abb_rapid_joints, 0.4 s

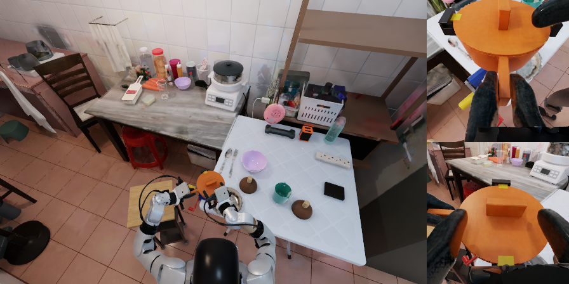R joints -48 -22 25 -34 78 53 -55, 331 26 254, 86 49 -17, 49 -87 -1, 71. L joints -33 55 0 -17 -27 51 -60, 326 112 215, 47 -73 -49, -88 -44 -18, 10. Camera -66 -7 1034, 65 4 -76, 4 -100 -2
T_ROB_R: MoveAbsJ [-47.9,-22.4,24.7,-34.0,78.5,53.5,-55.3], vmax, fine, tool0;
T_ROB_R: g_MoveTo 71.3;
T_ROB_L: MoveAbsJ [-33.4,55.1,-0.2,-16.9,-26.7,50.6,-60.4], vmax, fine, tool0;
T_ROB_L: g_MoveTo 10.0;

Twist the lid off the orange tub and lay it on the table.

T_ROB_R: MoveAbsJ [-51.5,-20.2,28.1,-23.3,69.1,49.5,-47.7], vmax, fine, tool0;
T_ROB_R: g_MoveTo 71.8;
T_ROB_L: MoveAbsJ [-33.8,54.9,0.1,-16.8,-26.7,50.5,-60.4], vmax, fine, tool0;
T_ROB_L: g_MoveTo 0.0;
